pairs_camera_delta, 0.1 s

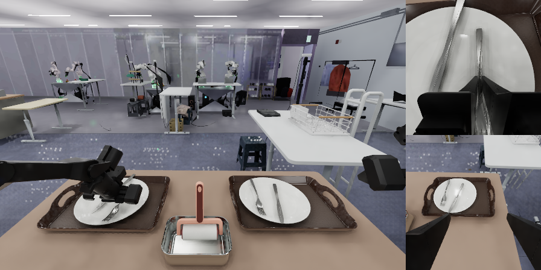R 391 91 395, -2 33 95, 100 0 2, 86. L -300 238 672, 5 60 79, 99 5 -10, 4. Camera 501, 1 -93 -36

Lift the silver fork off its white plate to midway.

R: position x=+0 y=+0 z=+0 rotation rx=+0.1 ry=+0.0 rz=+0.0 | L: position x=-1 y=-12 z=-4 rotation rx=+0.1 ry=+0.4 rz=+0.0 grip=-4
